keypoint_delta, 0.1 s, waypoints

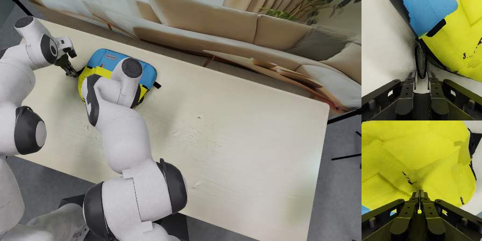R -297 923 391, -43 88 19, -82 -30 -49, 1. L -529 980 484, 7 99 -11, 46 -13 -88, 18. Camera 1003, 0 97 24, 100 0 0

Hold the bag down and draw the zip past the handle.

R501513499494499495502501499 L500489499492502513509497481
